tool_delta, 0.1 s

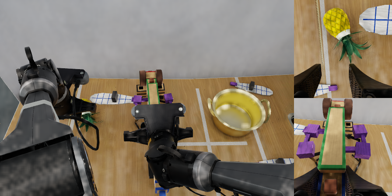R 24 542 321, -5 64 77, 100 0 7, 31. L -213 535 345, -1 97 23, 100 2 -6, 41. Camera 661, 0 80 60, 100 0 0

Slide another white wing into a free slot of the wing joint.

R500500500500500500487 L440450524500497493501
